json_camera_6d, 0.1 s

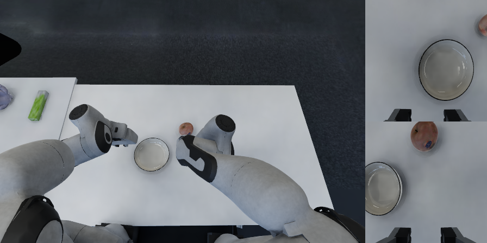R 59 127 908, -27 43 86, 96 19 21, 28. L -270 101 926, 25 47 84, 96 -5 -26, 30. Camera 1070, 2 -47 -88
{"right": {"position": [0.059, 0.127, 0.908], "rotation": [0.074, -0.881, 0.468, 0.960, 0.190, 0.206], "gripper": 0.028}, "left": {"position": [-0.270, 0.101, 0.926], "rotation": [0.078, -0.879, 0.470, 0.965, -0.052, -0.257], "gripper": 0.030}}

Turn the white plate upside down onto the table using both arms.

{"right": {"position": [0.035, 0.128, 0.934], "rotation": [0.074, -0.881, 0.467, 0.946, 0.211, 0.248], "gripper": 0.030}, "left": {"position": [-0.270, 0.106, 0.952], "rotation": [0.078, -0.881, 0.468, 0.955, -0.069, -0.289], "gripper": 0.030}}
